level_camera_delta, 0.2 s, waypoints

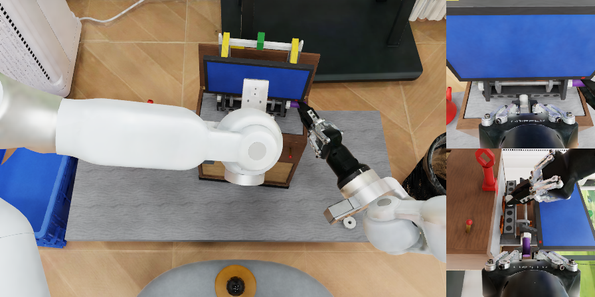R 160 717 437, -50 -1 87, 0 -100 -1, 14. L 59 746 430, 7 79 61, 99 0 -11, 15. Camera 1233, 0 90 43, 100 0 0

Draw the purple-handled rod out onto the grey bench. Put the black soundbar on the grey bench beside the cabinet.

R504500502500501500486 L500498500500501500485
